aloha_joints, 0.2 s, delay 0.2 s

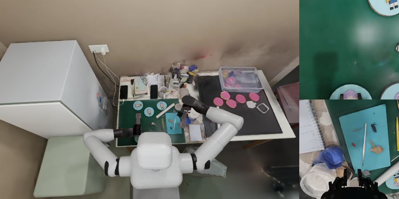R joints 106 51 -127 -99 -8 -27 60, 396 -255 130, 1 1 -100, 28 96 1, 21. L joints -60 43 99 -116 -136 8 73, 289 115 23, 14 -1 -99, -2 -100 0, 31. Camera -90 19 1364, 48 -1 -88, -6 -100 -2
[-1.051, 0.751, 1.728, -2.016, -2.375, 0.143, 1.275, 0.43, 1.846, 0.887, -2.215, -1.727, -0.134, -0.478, 1.042, 0.30]

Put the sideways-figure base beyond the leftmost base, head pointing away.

[-1.087, 0.757, 1.742, -2.037, -2.406, 0.134, 1.280, 0.59, 1.846, 0.887, -2.215, -1.727, -0.134, -0.478, 1.042, 0.29]
